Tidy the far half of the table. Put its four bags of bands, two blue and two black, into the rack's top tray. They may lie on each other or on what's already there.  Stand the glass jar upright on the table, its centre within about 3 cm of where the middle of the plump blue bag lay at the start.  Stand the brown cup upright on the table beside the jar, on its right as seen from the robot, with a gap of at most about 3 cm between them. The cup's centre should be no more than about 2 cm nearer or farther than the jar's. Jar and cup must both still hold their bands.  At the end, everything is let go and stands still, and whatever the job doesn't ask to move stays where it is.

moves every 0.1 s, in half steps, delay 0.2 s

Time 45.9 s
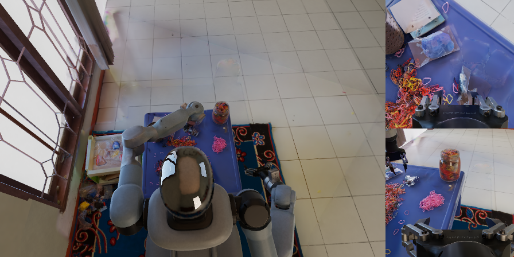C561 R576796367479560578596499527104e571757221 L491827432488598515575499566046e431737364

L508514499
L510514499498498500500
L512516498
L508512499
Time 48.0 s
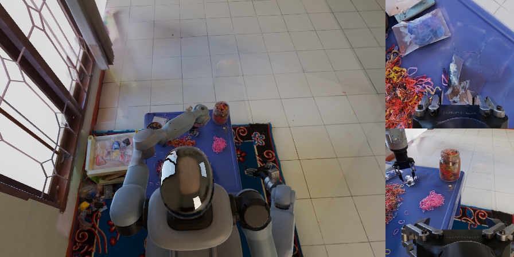C561 R576796367479560578596499527104e571757221 L497836433488598514574499567046e441742362

L496514501
L498514500
L498514500
L498508500498498500460
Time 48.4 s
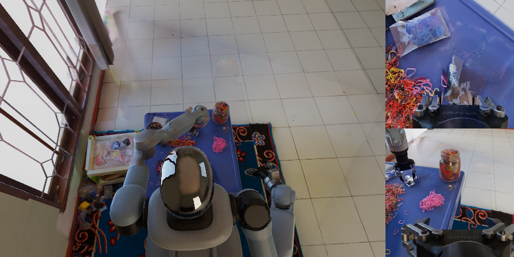C561 R576796367479560578596499527104e571757221 L497839434488598514574499567046e442742362

L498504498498498502460
L498502500500500502472
L498502500500500502480
L498502500498500502480
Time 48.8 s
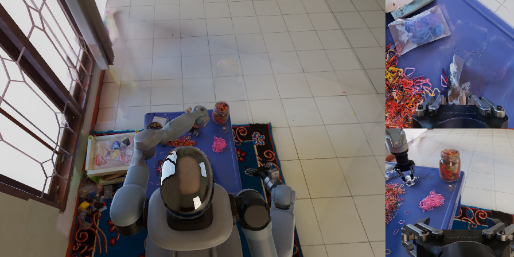C561 R576796367479560578596499527104e571757221 L497839434489598514574499568027e442742362

L498502500498500502480
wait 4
L496466499500506500490
L494432499500510500490
L464410501502516500490
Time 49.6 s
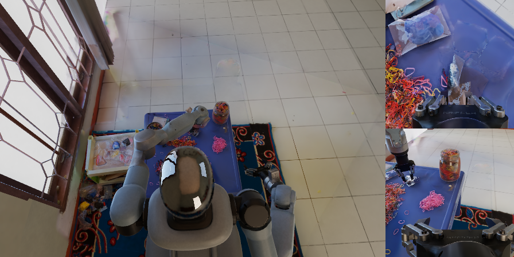C561 R576796367479560578596499527104e571757221 L496838432488598513574500567027e439741363

L438410494502518498490
L416420491502518498490e389478488
L423424490500518498490e400480481
L437440490500516498490
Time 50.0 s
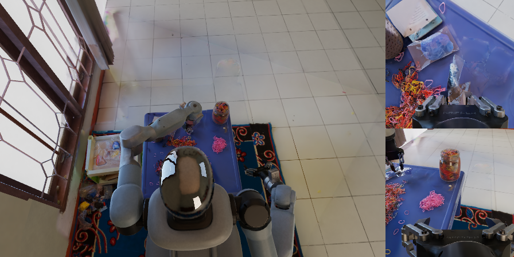C561 R576796367479560578596499527104e571757221 L483822431489598515581500558027e424735363

L442450495502512498490
L444458493502512498490
L440462492502512498490
L439466492502510498490
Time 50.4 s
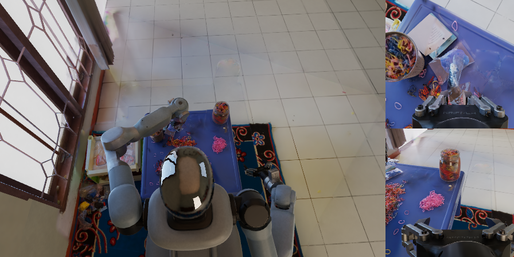C561 R576796367479560578596499527104e571757221 L468812429491598516587500549027e406731358

L437470492500510498490
L436472494500512498490
L434476495502512500490e443470470
L434480493502510500490e446470469
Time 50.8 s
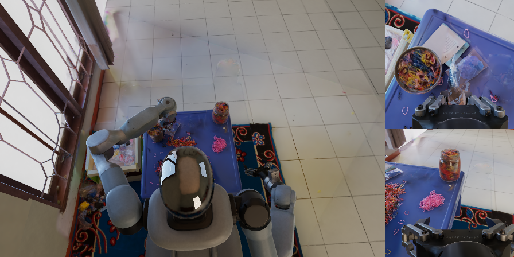C561 R576796367479560578596499527104e571757221 L456808427493599515590500543027e395727353

L433484491502512500490
L431488491502510500490
L431490491502510500490
L433492491500512500490
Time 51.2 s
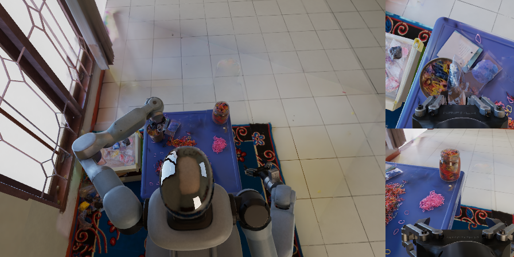C561 R576796367479560578596499527104e571757221 L440806424494598517594500535027e384723344

L428496493500510500490
L428500493502510500490e461474461
L429504491502510500490e463472461
L429508491502512500490
